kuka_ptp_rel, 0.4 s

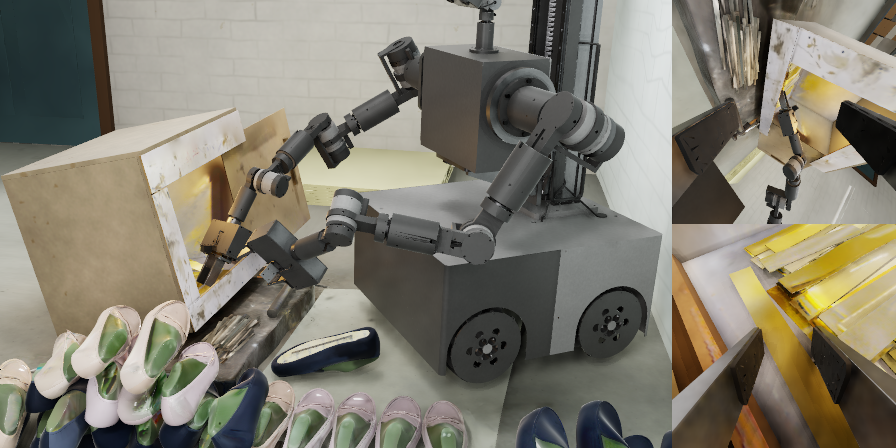R joints 150 -78 -1 42 67 -26 -152, 632 -252 75, 54 29 -79, 25 -95 -18, 39. L joints -120 -96 118 -70 -51 53 -73, 567 51 224, 34 -80 -49, 66 -17 73, 85. Camera 960 1612 909, -33 -88 -34, -94 35 0

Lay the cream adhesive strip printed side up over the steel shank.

R: PTP_REL {A1 -0.27, A2 -0.45, A3 -0.15, A4 -0.89, A5 0.50, A6 0.46, A7 -0.59}
R: GRIP(39.2)
L: GRIP(86.0)
